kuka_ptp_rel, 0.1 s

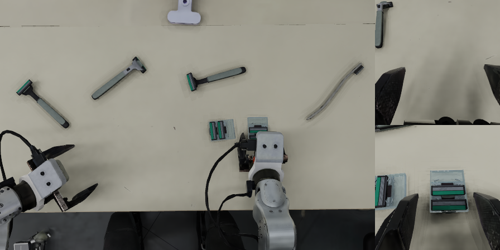R joints -2 -5 -2 -40 9 67 -4, 287 -175 24, 80 0 -60, -1 -100 -1, 57. L joints 11 52 13 -24 -21 20 -56, 228 176 69, 45 -69 -57, -86 -50 -8, 82. Camera 159 -31 852, 19 0 -98, -2 -100 0

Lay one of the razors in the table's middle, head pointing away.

R: PTP_REL {A1 -2.89, A2 -2.32, A3 -0.36, A4 0.43, A5 1.07, A6 1.65, A7 2.33}
